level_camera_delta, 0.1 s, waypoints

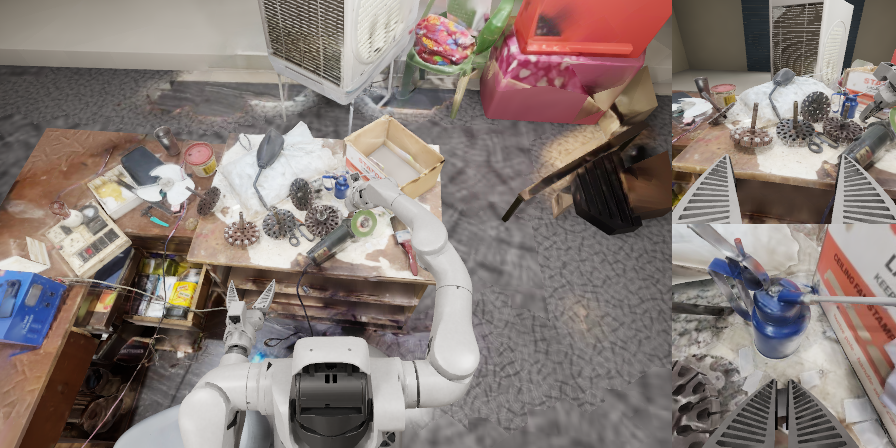R 44 1279 831, -18 87 46, 93 0 36, 11. L -273 1119 427, 0 38 92, 100 -2 1, 119. Camera 1311, -1 87 50, 100 1 0

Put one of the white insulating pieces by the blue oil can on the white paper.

R499495501501500500495
